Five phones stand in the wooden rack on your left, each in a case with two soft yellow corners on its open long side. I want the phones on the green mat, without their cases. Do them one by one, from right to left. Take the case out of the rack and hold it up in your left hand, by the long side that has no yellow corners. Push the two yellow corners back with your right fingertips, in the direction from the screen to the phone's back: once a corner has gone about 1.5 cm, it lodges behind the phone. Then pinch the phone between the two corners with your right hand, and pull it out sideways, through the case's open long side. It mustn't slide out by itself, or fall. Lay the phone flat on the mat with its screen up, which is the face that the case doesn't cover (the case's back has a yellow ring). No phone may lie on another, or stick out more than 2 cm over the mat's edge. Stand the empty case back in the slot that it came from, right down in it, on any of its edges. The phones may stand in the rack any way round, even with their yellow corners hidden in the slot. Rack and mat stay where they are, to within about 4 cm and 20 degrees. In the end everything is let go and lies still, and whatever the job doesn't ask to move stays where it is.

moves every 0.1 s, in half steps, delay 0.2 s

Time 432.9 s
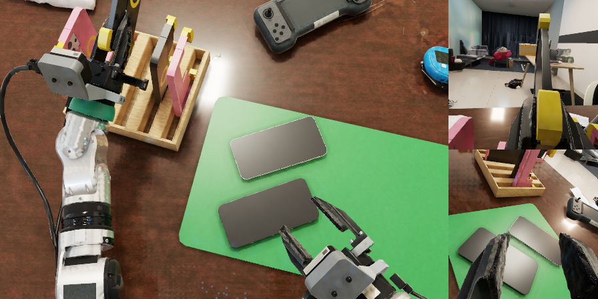C571 R524638278442523578573472563046e559636198 L468624342530464588595498468011e460640256

R527470523484522567500 L603472455522546489490
R530470524483522565500 L634492449509556504490
R532472524483522565500 L643490443513558512490
R531474522486520566500 L633490443525536529490
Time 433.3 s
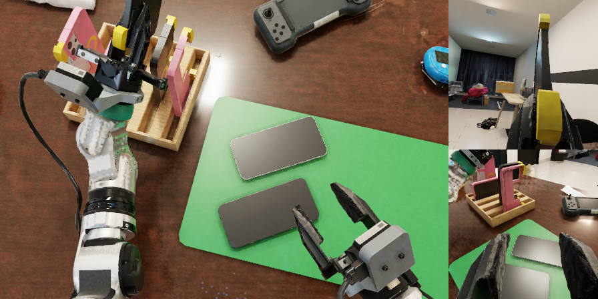C571 R529633282448508585585509551046e552640200 L479614336539440570587498450011e466638260

R531476522486520566500 L623490445538514543490
R533478522486520566500 L616494449548500553490
R533480520486518566500 L610500452550496553490
R532484518486518566500 L603508455550494551490
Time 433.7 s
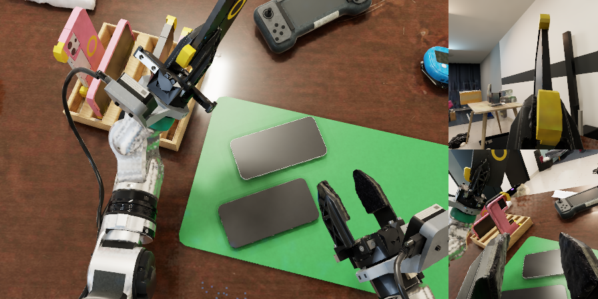C571 R537628287461497592581547535046e545643204 L501612327562441552574522436011e469638260

R532486518486518566500 L601514458550496551490
R530486518486518566500 L598522461548496551490
R531486520488516566500e478502531 L593526466548494551490
R528490518490516566500e479502527 L588530471547494549490
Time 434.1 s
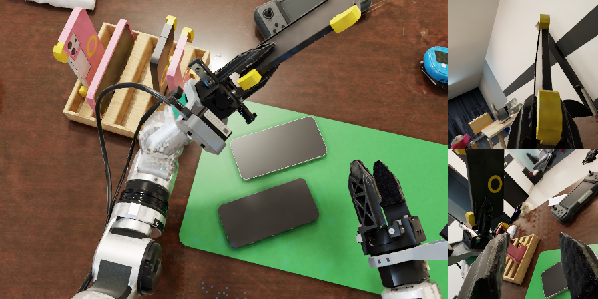C571 R545626291478494597560578518046e539645209 L519614320579452538562562451011e471635263

R515492511495508542500e492500512 L555514482533496532490e506490509
R499490504498502521500e502500500 L525502493517498513490e505494505
R490490502501496506500e515500493 L504488499e502498502
R500490508500502527500 L527500494517496513490
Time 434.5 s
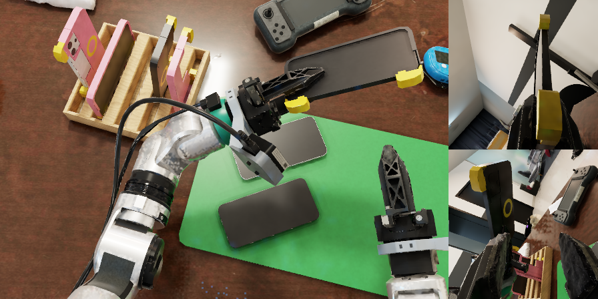C571 R551626293492496600535594507046e535645213 L531620315590468530541586470011e472633265

R498488509500502527500e497500507 L527498494517496511490e507496503
R504490509498504531500 L543512493528496525490
R497490507500500518500e503500503 L530500496519498512490e510490508
R498490509499502525500 L542510495529496522490
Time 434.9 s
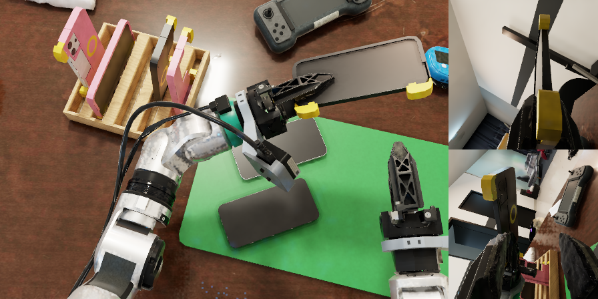C571 R553626293497498600524597503046e536645213 L535622314592474529533592478011e472633265

R495492507500500518500 L540510497529494522490
R491490506503498512500 L544514497533494528490
R487492505503496503500 L528500498519496512490
R485490505504494501500 L515488501511498502490
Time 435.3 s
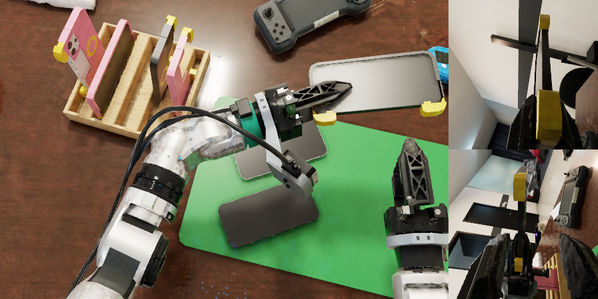C571 R555626294501499600513599500046e535645214 L541627314595487528515599495011e474631266

R487490505504494501500 L508480500503500493490
R487490505504494501500 L506478501502500491490
R486492503 L504478501500500492490
R490494502 L504480501500500492490
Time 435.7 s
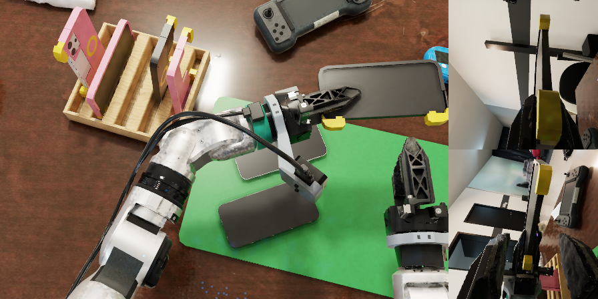C571 R555626294501499600513599501046e535645214 L543629313596491527509600501011e474631266

R494496501 L502484502500500492490
R496498501 L500486502499500494490
R498498500 L500492502
R500500500
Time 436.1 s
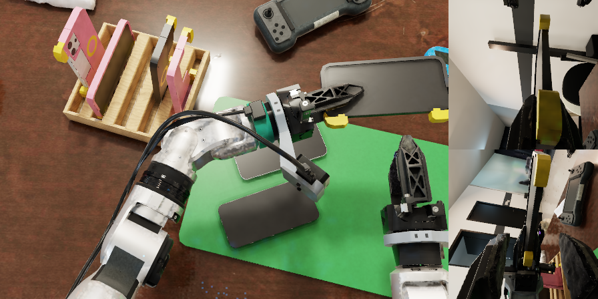C571 R554625295499498600512599502046e535645214 L544627313596489527511599502011e475630266

hold
hold
hold
R500500508498500500492
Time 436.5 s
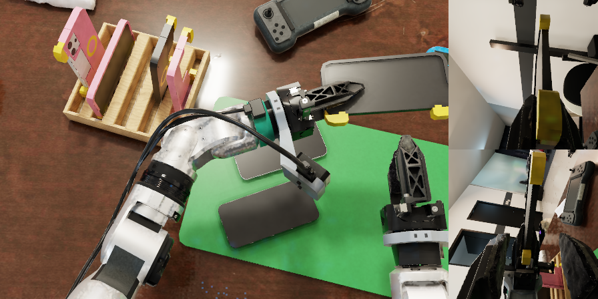C571 R554625295499498600512599503046e536645215 L544626314595488527512599501011e475630267

R498498519498500500492
R496500540498500500491
R496504556498500500495
R498508560
R500508557
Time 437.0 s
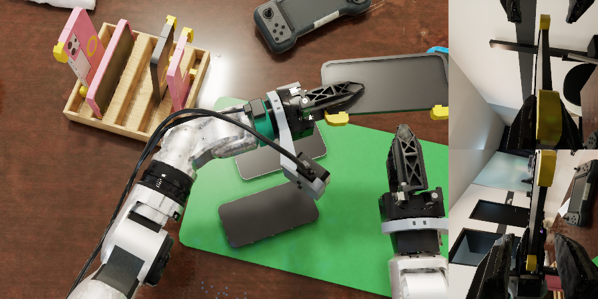C571 R553623299498497600512599504036e536645219 L544626314595488527512599501011e475630267

R503508542
R502508528
R503506514497502497466
R501502506499502496466
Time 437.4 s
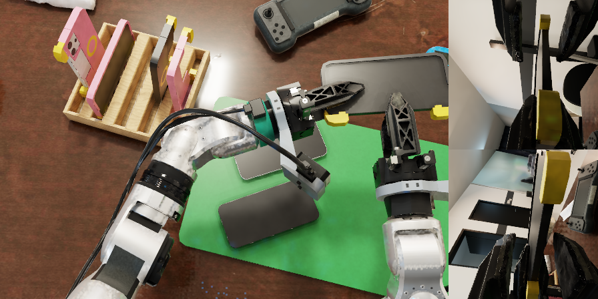C571 R552624308497497600511599503034e537644226 L544626314595488527512599501011e475630267

R500498502500500498481
R500498502500500498494
R500498502500500498493
R500498502500500498493
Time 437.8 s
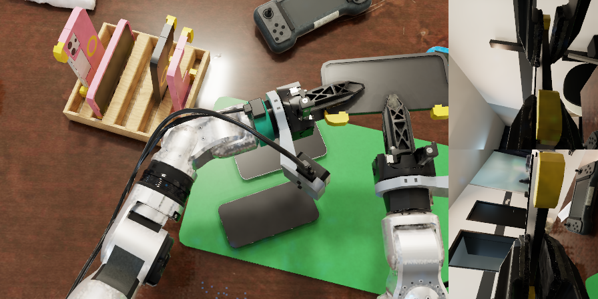C571 R552625309498498600511599502007e537643226 L544626314595488527512599501011e475630267

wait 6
L500502498500500500524
L500500498500500500524
L500502500500500500518
R498492500 L498508502
R498494500 L498508502
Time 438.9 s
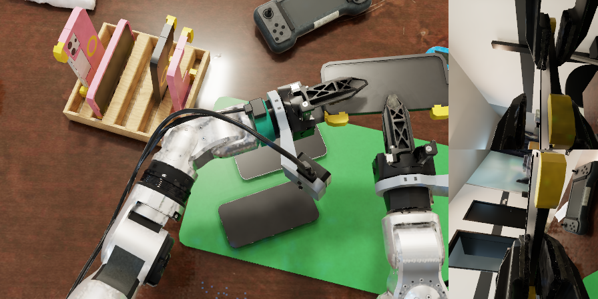C571 R553625310498500600512599500007e538643227 L544625313595487527513599502032e475630267

R498494500 L498506500
R498496500 L500504500
L498504500
L498504500
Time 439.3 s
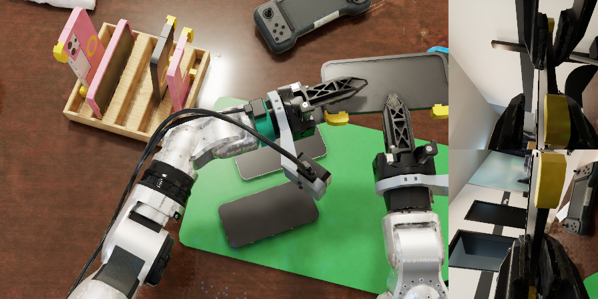C571 R553625310498499600512599501007e538643227 L544625313595487527513599501033e475630267

L483506496
L468506493
L443504484
L428498479
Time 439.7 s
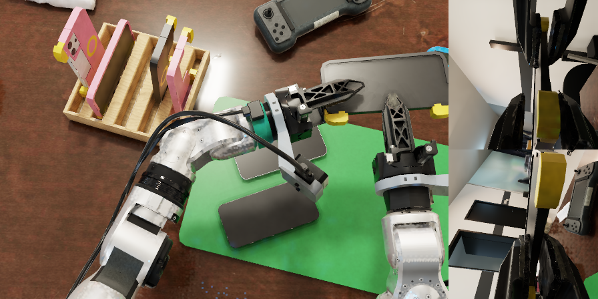C571 R552625310498499600512599501007e538643227 L542627313596489527512599501033e474632266

R498496498503496497493 L423500476485506497500
R493494497507490492493 L427498475471510496500
R484488493514476481493 L437500475450514496500
R475488489519464473493 L447502474440516497500
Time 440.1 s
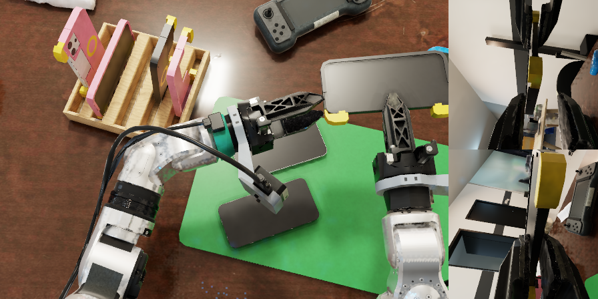C571 R552624310497497600513599503007e539643227 L530630310596492527510599494033e466637261

R468490482523454466493 L454500475434518498500
R465492479525450466493 L453502473432518498500
R467496472525450464493 L454502469431518501500
R472500467525454464493 L456502465431518501500
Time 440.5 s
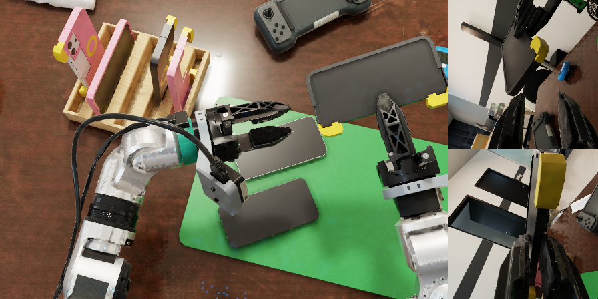C571 R548620308473487595529593521007e548642225 L521632306598501520508591459033e461639258

R474502456525454462493 L461498461431518501500
R475502448527454462493 L467496460431518501500
R478502435527454462493 L477494458429518501500
R478504427527456464493 L483494457429518501500
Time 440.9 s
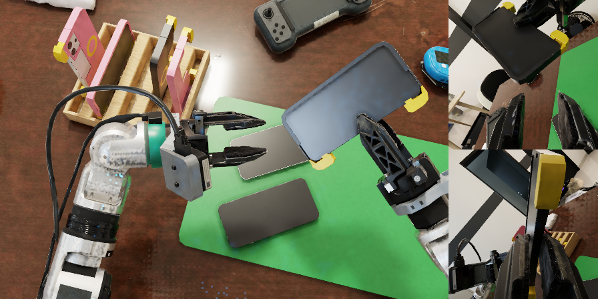C571 R541619301440482578539579547007e559637224 L513632300599508508500567426033e455640255

R485506419529458463493 L492492455429518503500e465486497
R486506415531456463493 L498492453429518503500e465484501
R493508418531460463493 L505490448427518503500
R498510423529462465493 L508486449427516503500
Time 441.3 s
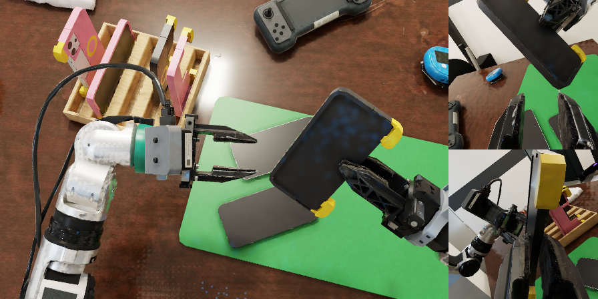C571 R535620287416488553536560571007e567632220 L510630293599510493491531406033e451639254

R505508446521474473493 L504482452428516505500
R509504465515486483493 L501478455429516505500
R512500487509498492493 L500478463437514503500
R514498499505504495493 L496478472447512503500
